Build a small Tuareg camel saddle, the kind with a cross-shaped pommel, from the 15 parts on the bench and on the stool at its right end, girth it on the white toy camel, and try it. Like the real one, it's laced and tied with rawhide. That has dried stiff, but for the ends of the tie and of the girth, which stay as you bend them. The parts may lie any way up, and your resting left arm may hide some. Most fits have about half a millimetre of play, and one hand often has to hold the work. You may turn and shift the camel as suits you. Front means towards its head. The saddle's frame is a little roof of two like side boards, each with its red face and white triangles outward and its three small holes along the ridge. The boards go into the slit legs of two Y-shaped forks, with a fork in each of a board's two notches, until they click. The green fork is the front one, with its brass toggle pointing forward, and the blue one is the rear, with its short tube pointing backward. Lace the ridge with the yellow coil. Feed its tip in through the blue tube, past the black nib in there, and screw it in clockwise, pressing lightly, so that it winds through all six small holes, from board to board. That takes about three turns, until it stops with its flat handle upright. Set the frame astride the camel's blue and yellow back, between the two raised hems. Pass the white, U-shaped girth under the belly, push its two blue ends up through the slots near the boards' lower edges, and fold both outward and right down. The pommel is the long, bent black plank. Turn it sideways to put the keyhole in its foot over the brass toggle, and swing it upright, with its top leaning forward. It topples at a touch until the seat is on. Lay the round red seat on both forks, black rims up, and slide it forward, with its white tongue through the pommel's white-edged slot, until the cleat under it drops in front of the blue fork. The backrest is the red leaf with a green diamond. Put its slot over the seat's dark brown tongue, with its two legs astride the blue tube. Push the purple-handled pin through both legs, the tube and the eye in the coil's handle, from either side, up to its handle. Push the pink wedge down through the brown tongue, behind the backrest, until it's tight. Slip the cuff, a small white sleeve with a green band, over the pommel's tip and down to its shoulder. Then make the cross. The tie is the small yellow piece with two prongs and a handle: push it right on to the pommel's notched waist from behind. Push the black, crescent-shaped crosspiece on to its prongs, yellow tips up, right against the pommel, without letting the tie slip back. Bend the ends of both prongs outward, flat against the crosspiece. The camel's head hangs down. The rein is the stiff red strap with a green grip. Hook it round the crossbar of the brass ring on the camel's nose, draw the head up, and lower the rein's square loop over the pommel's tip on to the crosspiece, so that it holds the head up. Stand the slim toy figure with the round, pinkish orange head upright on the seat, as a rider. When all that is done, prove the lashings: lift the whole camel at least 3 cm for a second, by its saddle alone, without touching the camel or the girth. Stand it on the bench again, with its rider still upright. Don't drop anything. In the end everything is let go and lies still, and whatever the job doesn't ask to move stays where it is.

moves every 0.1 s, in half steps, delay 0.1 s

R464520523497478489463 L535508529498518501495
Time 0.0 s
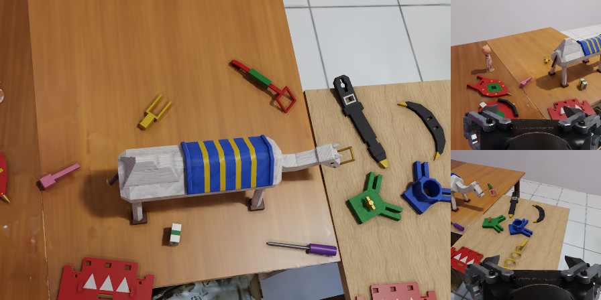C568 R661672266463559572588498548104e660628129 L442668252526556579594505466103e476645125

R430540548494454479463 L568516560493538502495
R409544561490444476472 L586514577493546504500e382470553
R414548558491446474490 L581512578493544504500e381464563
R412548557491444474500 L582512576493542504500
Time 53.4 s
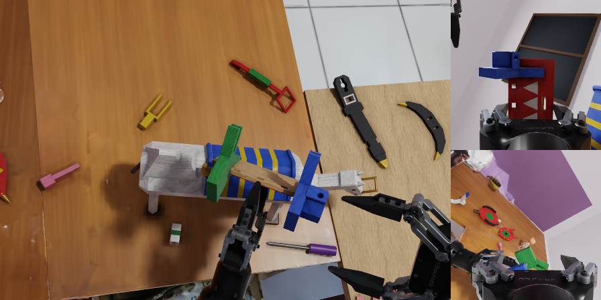C568 R543628275414541529491431572092e690602216 L537660303521444580533581548073e469661182

R461462463448496478500
R485510475451496469500
R500540477453494463500
R527576487461496461500
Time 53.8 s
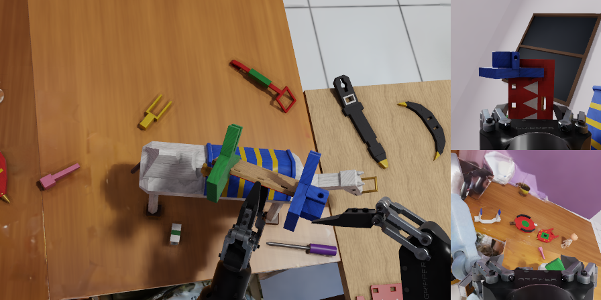C568 R540630266425566506477467592092e681603234 L537660303521444580533581548073e469661182

R545592495471496462500
R563604498478500462500e500420521
R566602501485502464500e500434515
R571598500491502468500
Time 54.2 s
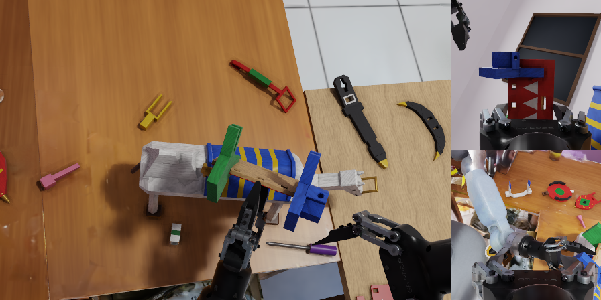C568 R551650265445583492471489595092e678592241 L537660303521444580533581548073e469661182

R575596501492502471500
R577594502495506476500
R579592500497508476500
R580592498499508477500e509474492
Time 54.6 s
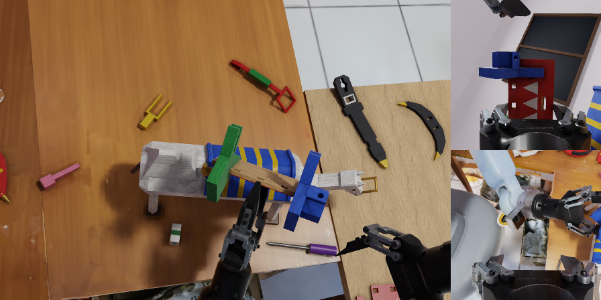C568 R566669264461592490473499596092e679587240 L537660303521444580533581548073e469661182

R581590501500508477500
R584590500502510480500
R582588497502510480500
R578582496501510482500e500476500
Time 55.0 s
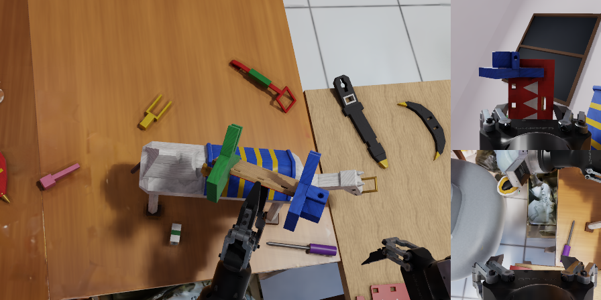C568 R583688265475597494479501598092e680583239 L537660303521444580533581548073e469661182

R574576497503510484500
R557560498501510488500
R543546494500508492500e497490503
R538538499502506492500
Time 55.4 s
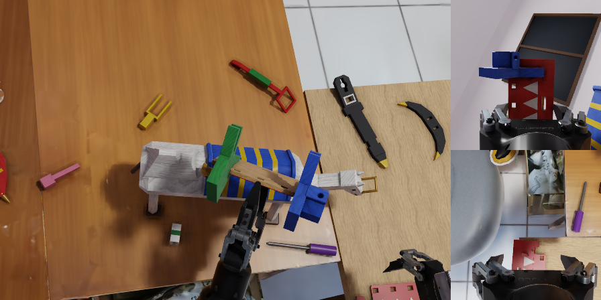C568 R595701264483599497486501599092e680581238 L537660303521444580533581548073e469661182

R536538498502506492500
R536538498502508492500
R539540495502508492500
R523522499
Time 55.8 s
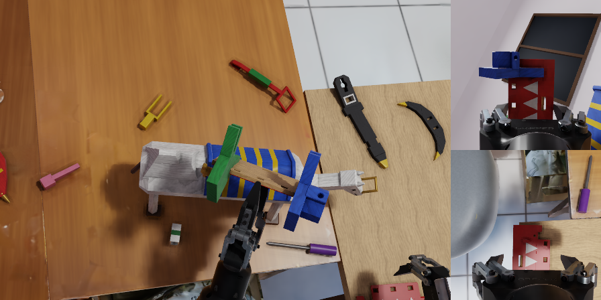C568 R603709264488599500491499600092e680580239 L537660303521444580533581548073e469661182

R507506498
hold
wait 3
R495524503
R493548504
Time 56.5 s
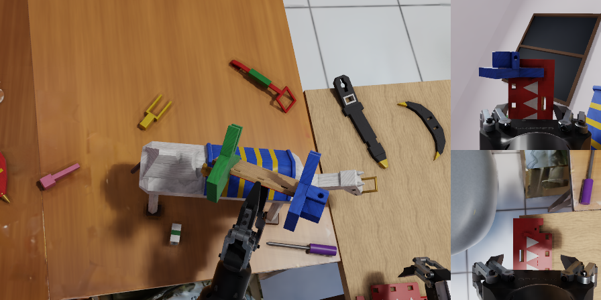C568 R603710264489599500492499600092e679581239 L537660303521444580533581548073e469661182

R494550500
R495540503e478508527
R495520503499500502460e484496518
R502508501500498500460
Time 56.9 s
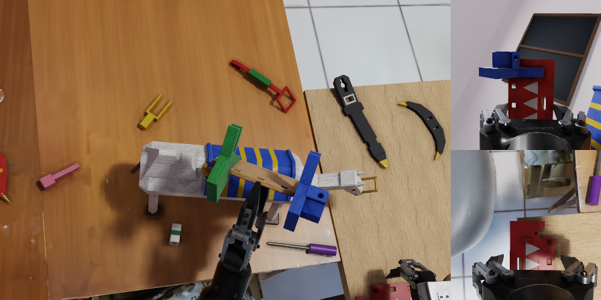C568 R602719264489599499492500600082e676584244 L537660303521444580533581548073e469661182

R501500502500500500460
R501502496498500499460
R501502496498500499460
R501502496500500500460
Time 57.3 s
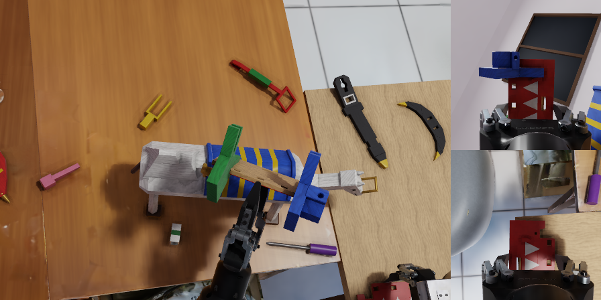C568 R602719265489599500491499600074e675583244 L537660303521444580533581548073e469661182

R499488496
R501474496
R500446500
R499428502e508444486
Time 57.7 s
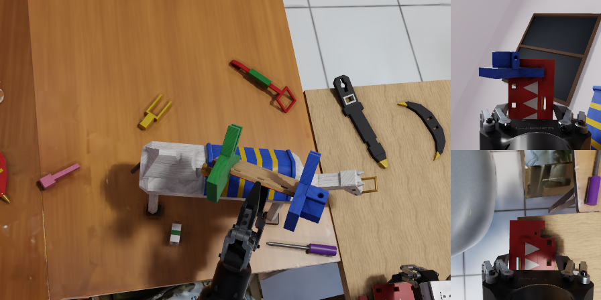C568 R603714264489599499492500600074e676581243 L537660303521444580533581548073e469661182

R495452503e501456496
R497482503
hold
hold
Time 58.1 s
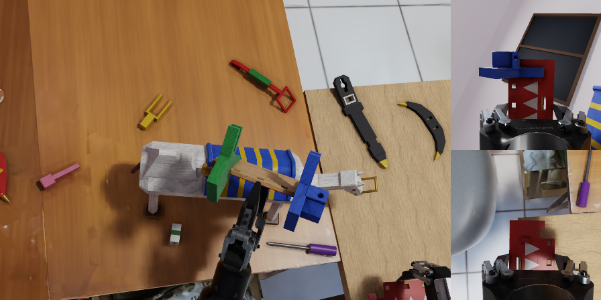C568 R603708265489599500492499600074e677574242 L537660303521444580533581548073e466660183

hold
R486474521492478514490 L504500499502516521490
R474450540484458527490 L509500498504530543490
R483434578490454526490 L495498503505536554490
R485430579490452526490 L502492501506540552490
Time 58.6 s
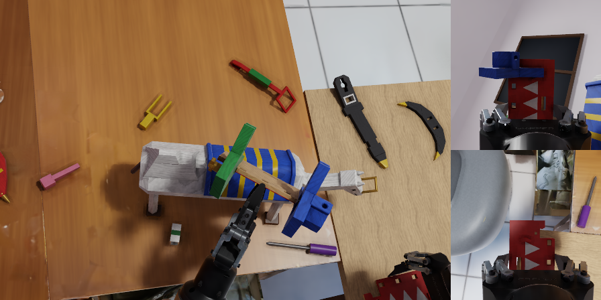C568 R597700269475596485467506594074e674570244 L538661302548451573520587545073e455652186

R484422581495450526490 L499492502504540549490
R485418587501452525490 L499492504504540549490
R481414584505452524490e479506521 L503494505506540552490
R480412582510452522490e479510521 L504496507506538552490
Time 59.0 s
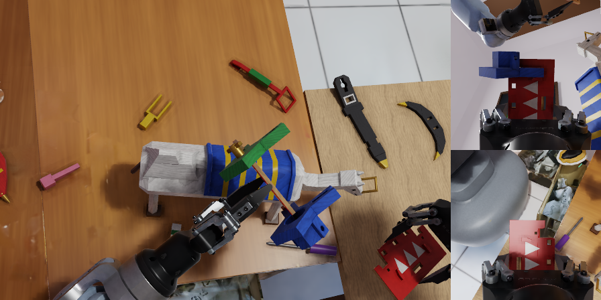C568 R594683282466589470433499574074e669567248 L539661301581474552501590544073e440637194

R477414577520450516490 L514498510506538550490e478452548
R477418570527450514490 L524502511508538550490e492462556
R476426560533452508490 L536504521512528545490
R478436552539454503490 L547504524513522541490
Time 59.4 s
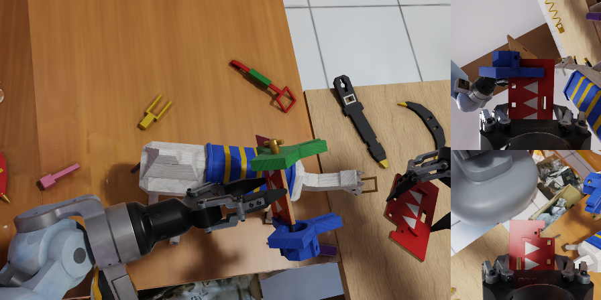C568 R591668296468591474412482544074e666565251 L543663303596505529481584550073e436628203

R471448535542456500490e512496487 L536504511506514523490
R468458524545460497490e522506482 L513490506503504505490
R464474508547464497490
R463484499549466496490
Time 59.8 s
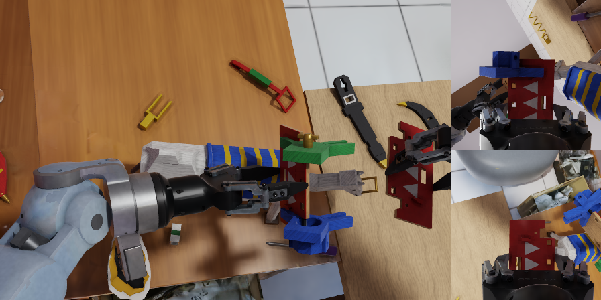C568 R586660304476597497403476510074e668564248 L548664304596513523476581554073e437626209

R462498489552470492490
R459506482552472492490 Le495486509
R458518471552476494490e522534488 Le495486509
R459526469550480494490e516544496
